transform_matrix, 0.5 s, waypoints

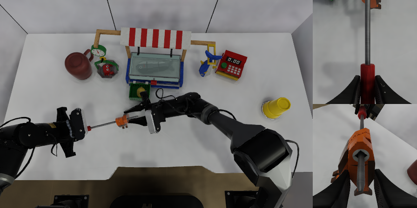R 302 90 94, -8 95 -30, 85 23 48, 28. L 252 237 117, 24 -29 -93, -96 -23 -18, 16. Camera 127 2 757, 31 -1 -95, -2 -100 0
right matrix: -0.528 0.845 -0.085 0.302 0.212 0.227 0.950 0.090 0.823 0.484 -0.299 0.094; gripper: 0.028
left matrix: 0.157 -0.957 0.242 0.252 -0.929 -0.227 -0.293 0.237 0.335 -0.179 -0.925 0.117; gripper: 0.016

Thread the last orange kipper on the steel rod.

right matrix: -0.527 0.846 -0.084 0.302 0.205 0.222 0.953 0.090 0.825 0.485 -0.290 0.094; gripper: 0.039
left matrix: 0.156 -0.958 0.242 0.252 -0.929 -0.226 -0.293 0.237 0.335 -0.179 -0.925 0.117; gripper: 0.000
